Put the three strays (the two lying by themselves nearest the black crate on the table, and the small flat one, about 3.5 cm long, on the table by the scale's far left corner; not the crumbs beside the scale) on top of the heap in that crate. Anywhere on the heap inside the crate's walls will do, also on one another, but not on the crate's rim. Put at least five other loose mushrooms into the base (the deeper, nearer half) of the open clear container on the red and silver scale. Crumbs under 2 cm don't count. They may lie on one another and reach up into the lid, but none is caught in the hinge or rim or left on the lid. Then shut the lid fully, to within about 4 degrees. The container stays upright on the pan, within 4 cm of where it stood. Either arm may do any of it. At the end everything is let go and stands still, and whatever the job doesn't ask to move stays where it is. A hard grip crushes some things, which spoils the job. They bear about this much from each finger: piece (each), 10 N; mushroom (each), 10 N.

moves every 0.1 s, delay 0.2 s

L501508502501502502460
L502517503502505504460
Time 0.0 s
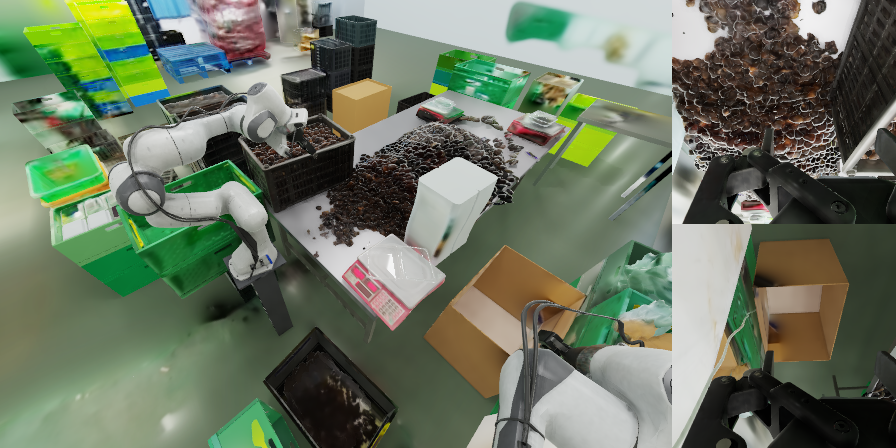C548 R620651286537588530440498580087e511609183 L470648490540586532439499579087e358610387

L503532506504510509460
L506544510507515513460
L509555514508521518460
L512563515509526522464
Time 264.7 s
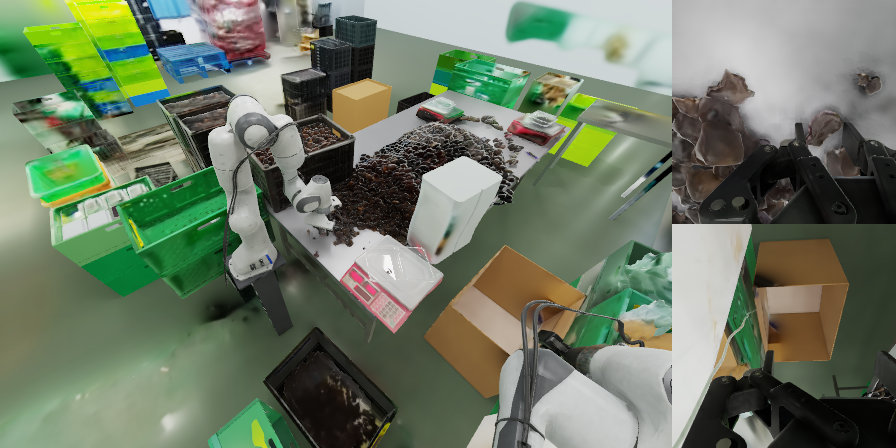C548 R620651286537588530440498580087e511609183 L481748459501600500405501531039e432586434

hold
L499498501
L499498501
L499498501
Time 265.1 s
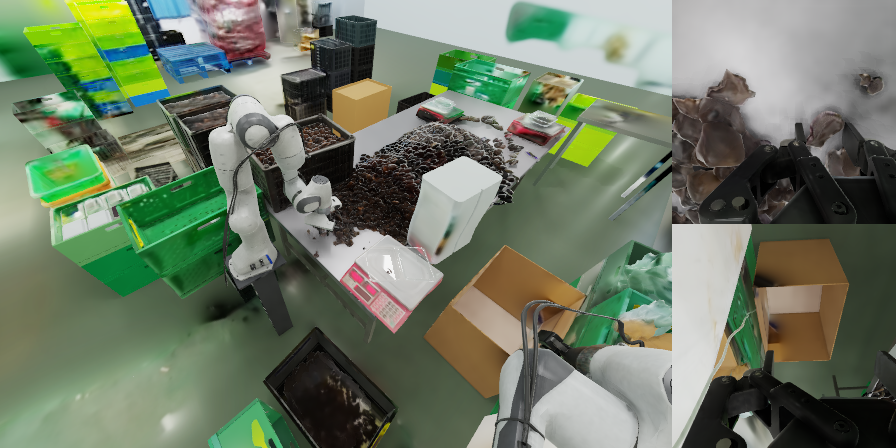C548 R620651286537588530440498580087e511609183 L481748460501600501405501531039e432586434

L499498501
L499498501
L499498501
L499498501
L499498501
L499498501
L499498500
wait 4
L498500499
L498500499
L498500499500500501487
L498500499500501501487
L499500499500500501490
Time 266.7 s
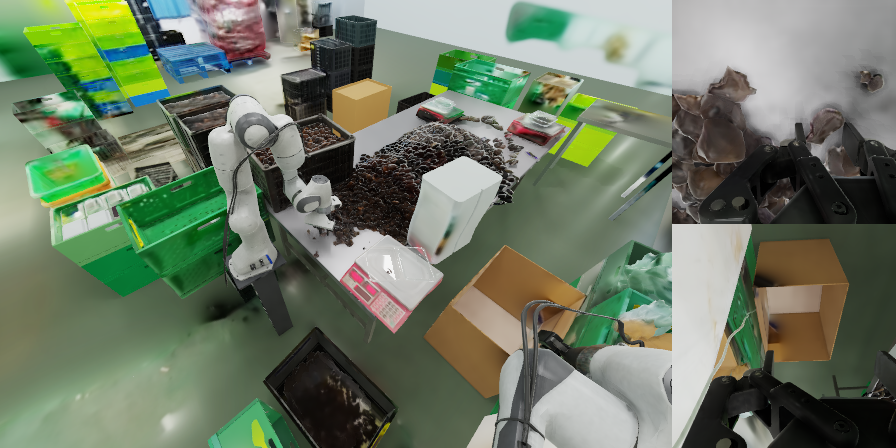C548 R620651286537588530440498580087e511609183 L481748460501600501405501531037e432586434

hold
L500500498
L500500498
L500500498
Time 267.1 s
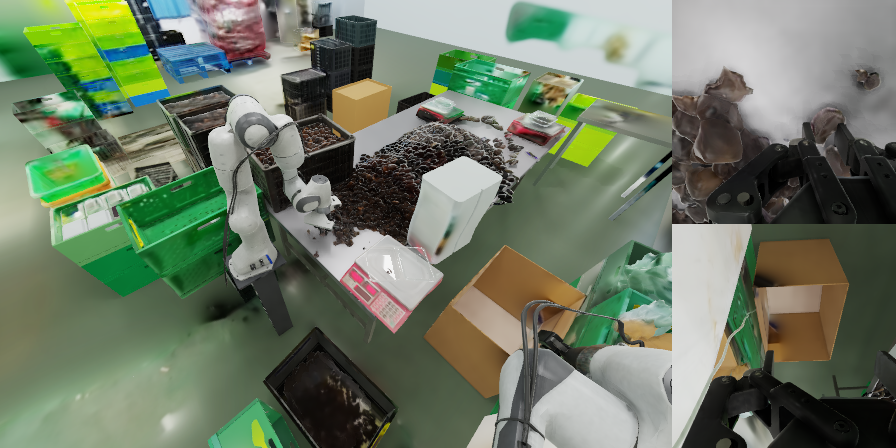C548 R620651286537588530440498580087e511609183 L480748460501600501405501532025e432586434

L500500498
hold
hold
L500498499
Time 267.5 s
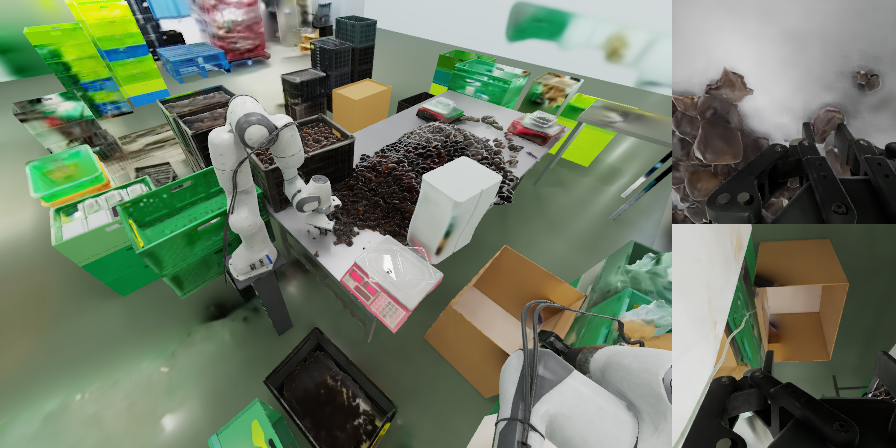C548 R620651286537588530440498580087e511609183 L480748460501600501405500531025e432586434

L500497500
L501492500
L501488501
L501479501
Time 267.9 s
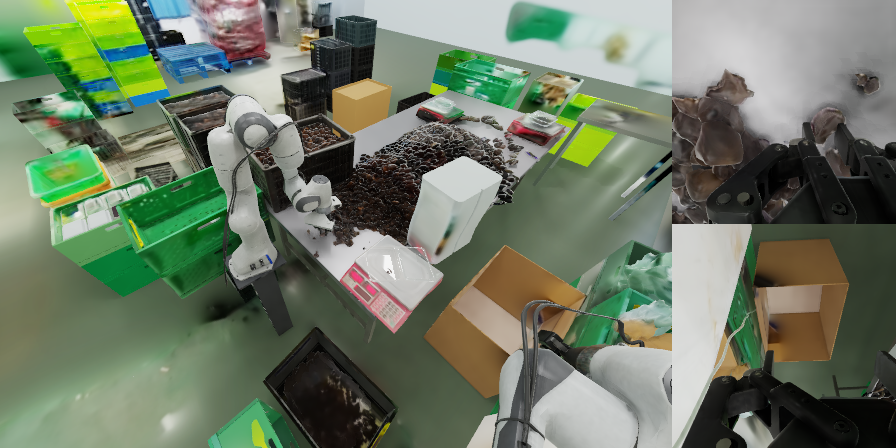C548 R620651286537588530440498580087e511609183 L480747460500600501405500531025e431585434

L501471500
L500460500
L500452500
L499462501
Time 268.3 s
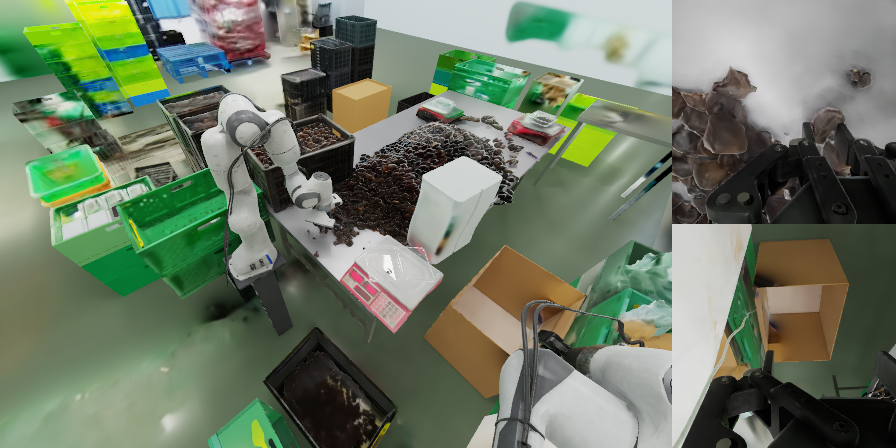C548 R620651286537588530440498580087e511609183 L481742460499600501405499531025e424584433

L498474502
L497488502
L496498502
L497502502
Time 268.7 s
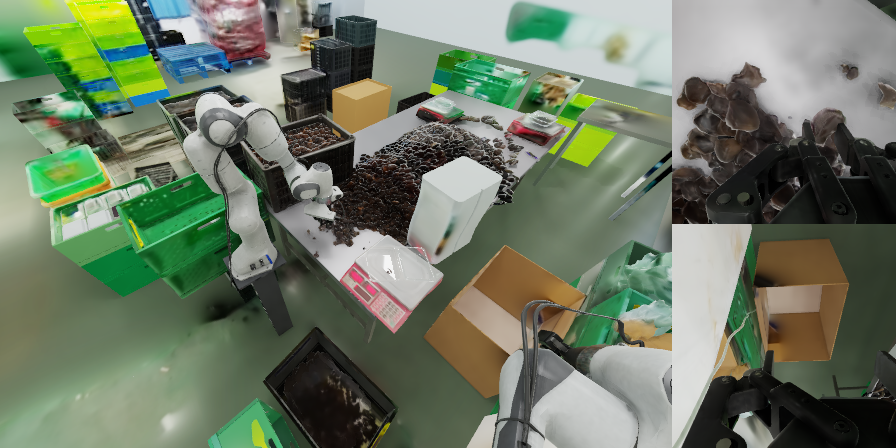C548 R620651286537588530440498580087e511609183 L481732459500600500405500531025e410582429

L498502503
L500501503
L501501503
L502501501
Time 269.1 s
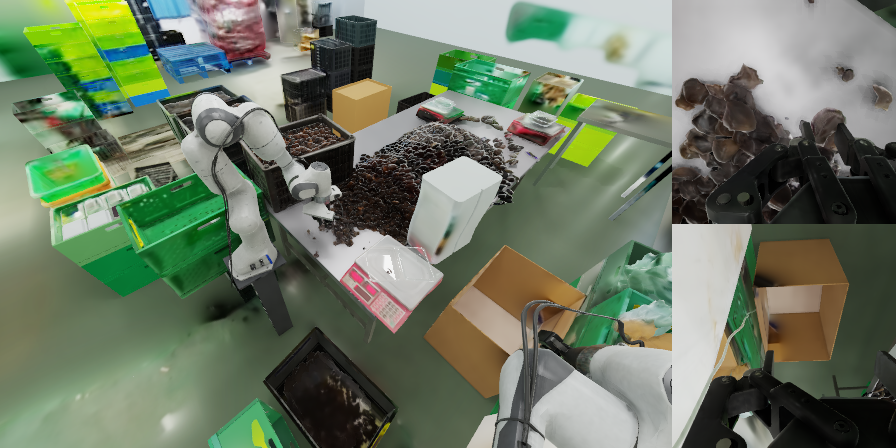C548 R620651286537588530440498580087e511609183 L480731459500600500405500531025e408582428

L502501500
L502501500
L502501501
L502501501
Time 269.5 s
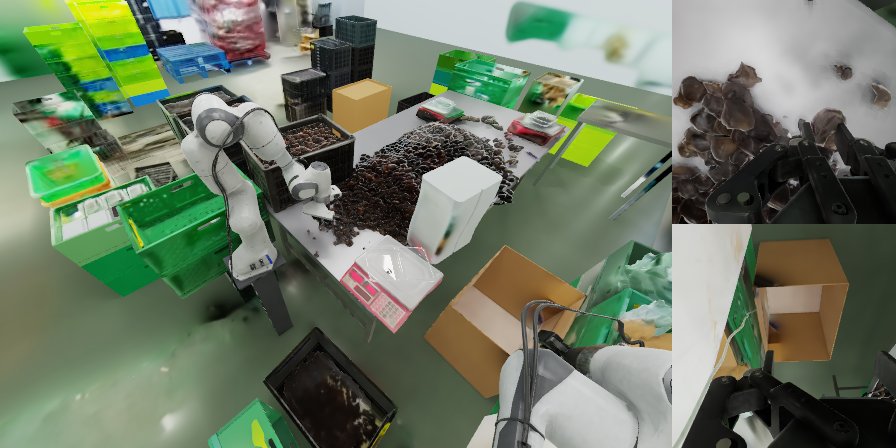C548 R620651286537588530440498580087e511609183 L480731460500600501405500531025e408582428

L502501501
L502501501
L502501501
L502501501
L501501501
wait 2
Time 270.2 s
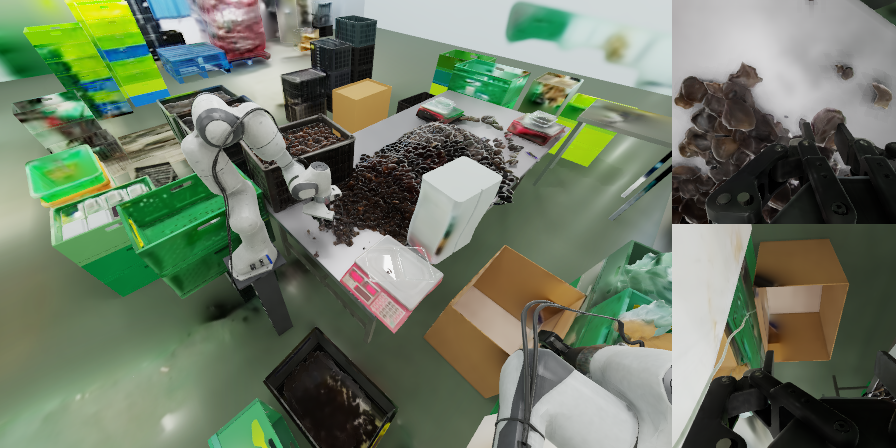C548 R620651286537588530440498580087e511609183 L480731460500600501405500531025e408582428

hold
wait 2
L507496495500503499500
L513493490500505499500
L524486480500509500500
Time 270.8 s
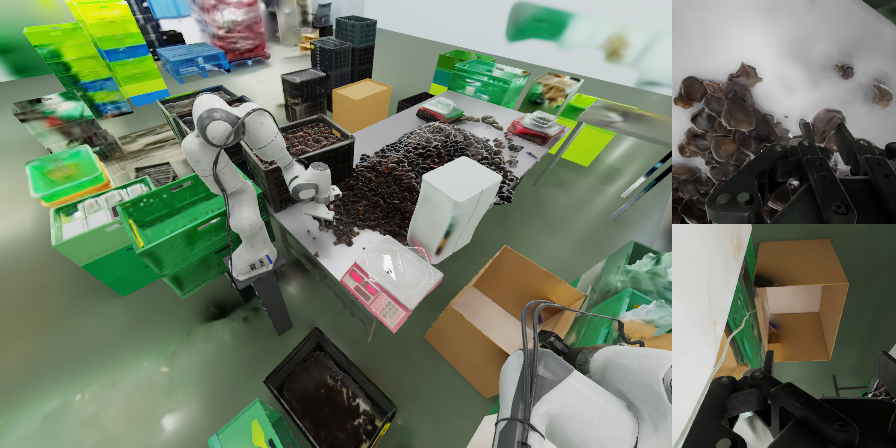C548 R620651286537588530440498580087e511609183 L480732460500600501405500531025e409582428

L533480470499513500500
L543473458499519501500
L549467450498524502500
L554462445498529502500
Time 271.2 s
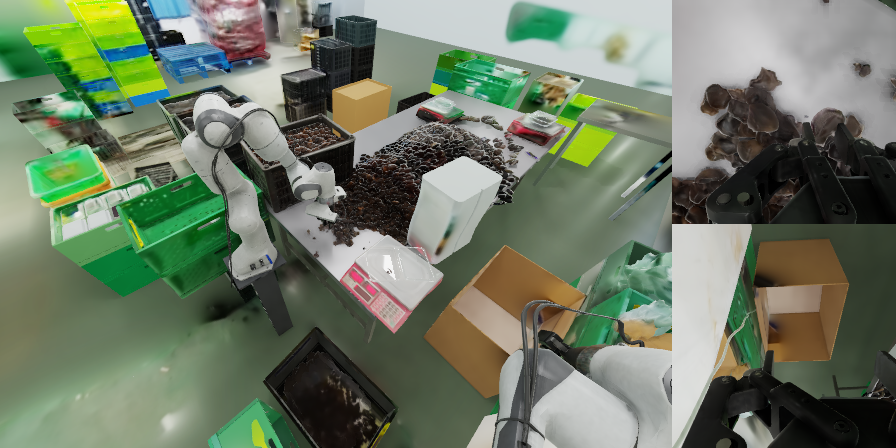C548 R620651286537588530440498580087e511609183 L487729455502600502408501540025e409582427

L557460443498533502500
L557460443499536503500
L557462443499537503500
L556468445499536504500
